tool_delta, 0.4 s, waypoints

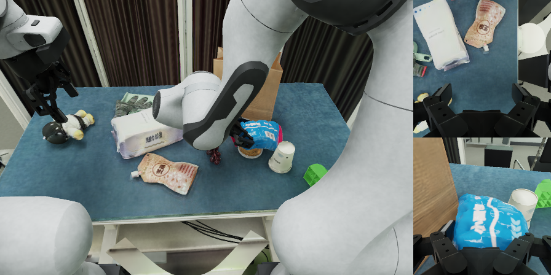R 155 595 560, 81 53 25, 29 0 -96, 77. L -311 415 462, 24 97 1, 7 -1 -100, 85. Camera 692, 2 75 67, 100 -2 0

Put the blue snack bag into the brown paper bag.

R535489432496497508499 L465489522502529497500
